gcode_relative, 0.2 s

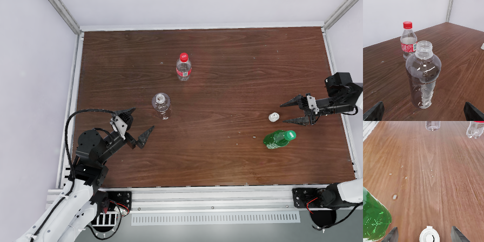R 304 -271 86, -3 86 -51, 100 2 -2, 57. L 276 244 143, 69 -68 -25, -70 -71 3, 92. Camera 105 109 786, 25 0 -97, -2 -100 -1

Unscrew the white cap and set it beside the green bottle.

M2
